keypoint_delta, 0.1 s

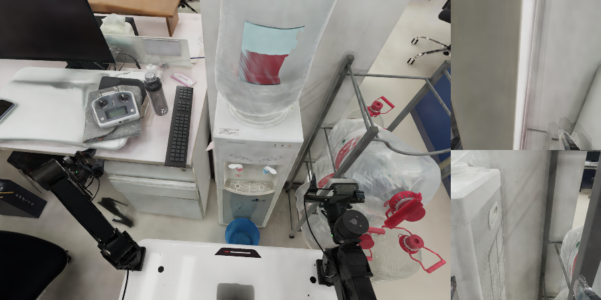R 317 672 349, 6 5 100, 100 0 -6, 88. L -523 841 555, 24 11 97, -3 -99 12, 64. Camera 838, 0 83 56, 100 0 0

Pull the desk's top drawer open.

R500500500 L499480500503481497501491506
